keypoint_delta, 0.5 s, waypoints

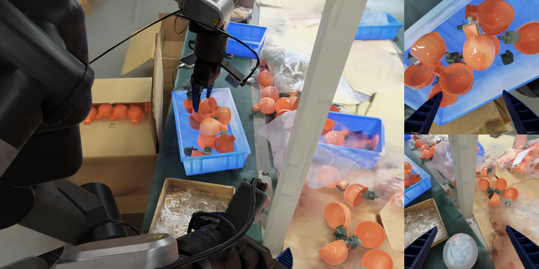R 91 515 318, 51 59 63, 78 0 -62, 102. L -1 639 863, -14 99 -7, -38 -12 -92, 88. Camera 774, 0 67 74, 100 0 0

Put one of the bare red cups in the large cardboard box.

L494548496521506556476493442
